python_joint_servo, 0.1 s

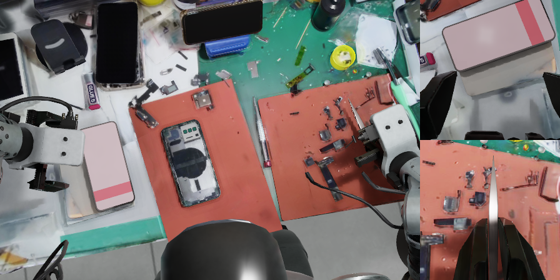R joints -4 -40 -30 -41 18 84 43, 233 -262 57, 61 17 -77, 27 -96 -1, 8. L joints -107 90 -107 10 -37 -10 -77, 251 226 98, -9 -36 -93, -98 21 1, 81. Camera 110 18 910, 17 -2 -99, -13 -99 0
right.servo_j([-0.069, -0.707, -0.518, -0.714, 0.312, 1.458, 0.758])
right.gripper.move(0.008)
left.servo_j([-1.874, 1.574, -1.869, 0.167, -0.639, -0.169, -1.350])
left.gripper.move(0.081)

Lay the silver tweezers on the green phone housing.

right.servo_j([-0.113, -0.769, -0.405, -0.730, 0.340, 1.399, 0.799])
right.gripper.move(0.000)
left.gripper.move(0.082)
